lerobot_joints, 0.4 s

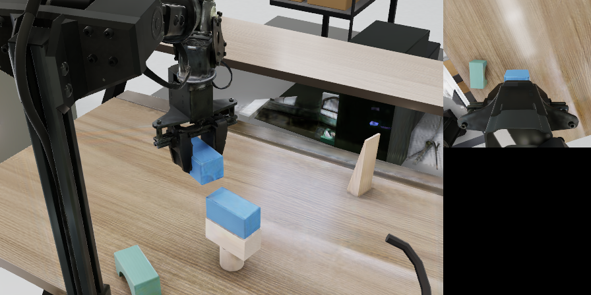R joints 17 -6 23 0 72 -50, 255 72 136, -1 0 -100, 91 -42 -1, 27. Camera -229 -254 502, 73 44 -52, 52 -85 0
{"j1.pos": 16.7, "j2.pos": -6.3, "j3.pos": 23.0, "j4.pos": -0.4, "j5.pos": 72.4, "j6.pos": -49.7, "grip.pos": 52}

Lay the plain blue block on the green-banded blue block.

{"j1.pos": 5.7, "j2.pos": -8.0, "j3.pos": 28.1, "j4.pos": 0.4, "j5.pos": 68.5, "j6.pos": -73.3, "grip.pos": 32}
